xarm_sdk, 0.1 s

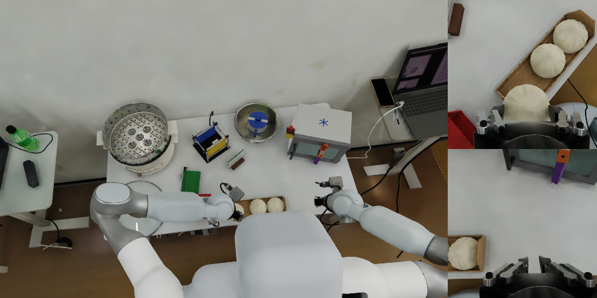R 337 -353 142, 34 -1 -94, -3 -100 0, 17. L 339 1 99, 17 -21 -96, -77 -64 0, 67. Camera 14 57 1409, 43 -3 -90, -11 -99 -2
right.set_servo_cartesian([337.2, -352.9, 142.2, -179.9, -20.0, -1.6])
right.set_gripper_position(161)
left.set_servo_cartesian([338.7, 0.8, 98.8, -180.0, -15.6, -50.2])
left.set_gripper_position(635)

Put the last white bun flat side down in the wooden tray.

right.set_servo_cartesian([337.3, -352.9, 142.3, -179.9, -19.9, -1.6])
right.set_gripper_position(157)
left.set_servo_cartesian([359.3, -23.8, 74.4, -180.1, -15.3, -50.4])
left.set_gripper_position(530)
